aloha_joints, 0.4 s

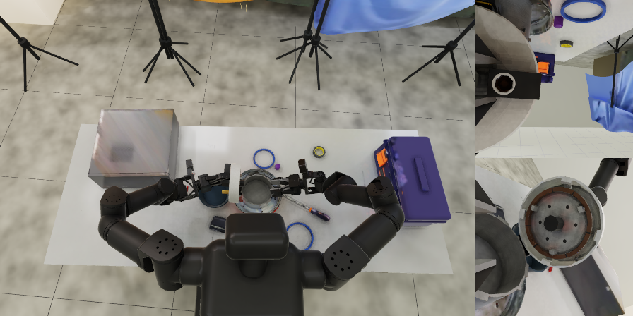R joints -79 -52 135 -89 -87 -24 46, 353 -113 175, -4 96 -29, 88 -11 -47, 50. L joints -59 59 -104 -91 138 23 -42, 381 100 202, 30 -95 -4, 9 -2 100, 34. Camera -19 35 1404, 38 1 -92, 3 -100 0
[-1.021, 1.035, -1.807, -1.594, 2.415, 0.403, -0.725, 0.32, -1.376, -0.908, 2.348, -1.562, -1.511, -0.422, 0.804, 0.47]

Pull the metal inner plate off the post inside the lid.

[-1.021, 1.035, -1.807, -1.594, 2.415, 0.403, -0.725, 0.00, -1.241, -0.838, 2.203, -1.565, -1.692, -0.374, 0.851, 0.47]
